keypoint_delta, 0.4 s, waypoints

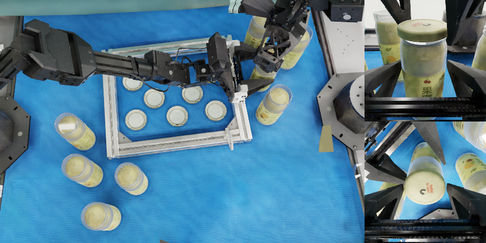R 200 644 375, 0 100 -2, 58 1 82, 62. L 195 700 374, 100 0 10, 10 0 -100, 62. Camera 784, -1 95 32, 100 1 0

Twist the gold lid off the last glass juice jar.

R501498500510501519486500484 L500501501498500521502501478
